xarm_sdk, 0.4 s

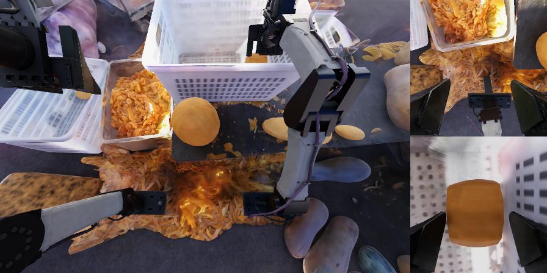R 624 -240 119, 71 -9 -70, -5 -100 8, 87. L 273 294 314, 46 0 -89, -2 -100 -1, 87. Camera 74 1 564, 32 0 -95, 1 -100 0
right.set_servo_cartesian([623.8, -240.4, 119.2, 173.1, -45.5, 2.1])
right.set_gripper_position(850)
left.set_servo_cartesian([272.8, 293.6, 314.3, -179.6, -27.5, -1.3])
left.set_gripper_position(850)

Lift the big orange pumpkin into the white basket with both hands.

right.set_servo_cartesian([592.5, -231.1, 121.9, 174.9, -42.1, 4.1])
left.set_servo_cartesian([272.7, 293.5, 314.4, -179.6, -27.6, -1.3])
